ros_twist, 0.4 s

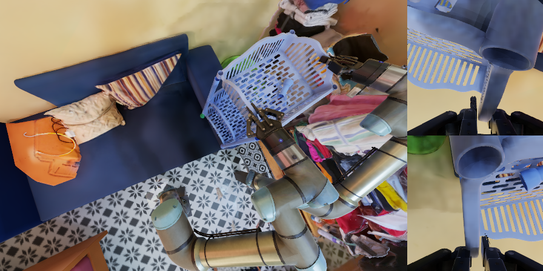R 620 -397 887, 78 39 -48, -33 92 21, 14. L 485 -42 886, 92 17 -36, -30 89 -34, 15. Camera 381 210 1334, 11 -15 -98, -24 -96 12

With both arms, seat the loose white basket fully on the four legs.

right_twist: {linear: {x: -0.005, y: 0.003, z: -0.019}, angular: {x: 0.01, y: -0.04, z: -0.03}}
right_gripper: {position: 0.000}
left_twist: {linear: {x: 0.004, y: 0.005, z: -0.021}, angular: {x: 0.02, y: -0.05, z: -0.03}}
left_gripper: {position: 0.000}
